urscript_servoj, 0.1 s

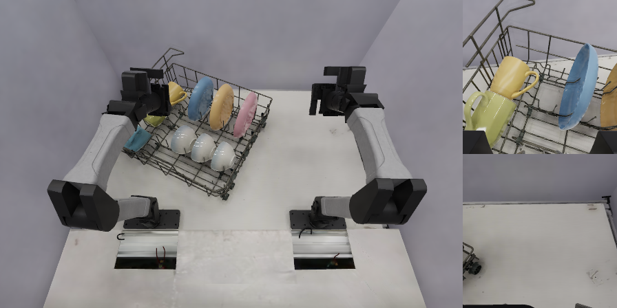R joints -1 72 71 -41 0 0, 335 -310 232, 73 -1 -68, -1 -100 0, 74. L joints -7 70 65 -31 4 -1, 345 250 234, 79 -16 -59, -16 -99 5, 33. Camera -191 10 855, 49 0 -87, 0 -100 0
servoj([-0.0157, 1.2650, 1.2361, -0.7233, -0.0046, -0.0026]) # right
rq_move(0) # right
servoj([-0.1230, 1.2204, 1.1346, -0.5461, 0.0652, -0.0173]) # left
rq_move(142) # left

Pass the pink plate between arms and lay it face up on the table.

servoj([-0.2039, 1.1864, 1.0088, -0.3621, 0.1382, -0.0575]) # left
